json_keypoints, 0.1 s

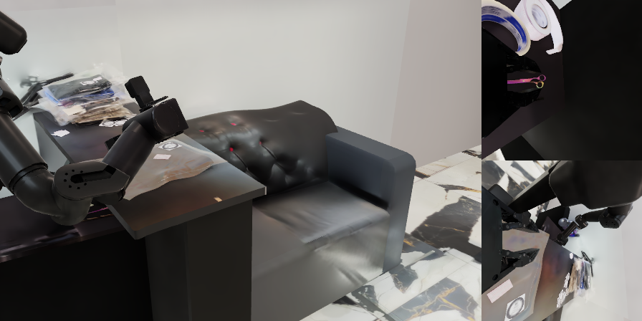R 322 -56 449, -40 77 -49, 89 47 0, 42. L 354 389 40, 86 0 -51, 0 -100 0, 42. Camera 52 -1306 944, 43 80 -41, 88 -48 0
{"right": {"points": [370.4, -148.3, 508.4, 294.5, -70.2, 449.2, 349.5, -41.3, 449.4]}, "left": {"points": [250.1, 388.6, 100.9, 353.8, 358.2, 40.3, 353.6, 419.7, 40.2]}}

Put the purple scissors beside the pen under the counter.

{"right": {"points": [370.6, -148.2, 508.8, 294.4, -70.3, 449.5, 350.1, -41.1, 449.7]}, "left": {"points": [250.9, 388.8, 102.2, 354.9, 357.6, 42.2, 354.8, 420.1, 42.1]}}
